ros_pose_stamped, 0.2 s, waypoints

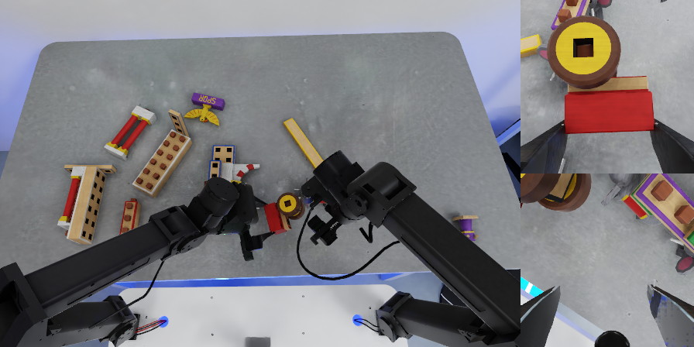R 208 -170 150, 12 4 -99, 64 -77 5, 65. L 216 -22 117, 20 -73 -66, -98 -20 -6, 63. Camera 5 -8 847, 41 0 -91, -1 -100 0
right_pose: {position: {x: 0.2076, y: -0.1705, z: 0.1504}, orientation: {x: 0.937, y: 0.342, z: 0.064, w: 0.003}}
right_gripper: {position: 0.0652}
left_pose: {position: {x: 0.2164, y: -0.0221, z: 0.1171}, orientation: {x: 0.698, y: -0.584, z: 0.339, w: 0.238}}
left_gripper: {position: 0.0630}

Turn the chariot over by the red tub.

right_pose: {position: {x: 0.2095, y: -0.1684, z: 0.1511}, orientation: {x: 0.937, y: 0.341, z: 0.076, w: 0.001}}
right_gripper: {position: 0.0656}
left_pose: {position: {x: 0.2462, y: -0.0269, z: 0.1377}, orientation: {x: 0.655, y: -0.555, z: 0.438, w: 0.267}}
left_gripper: {position: 0.0219}
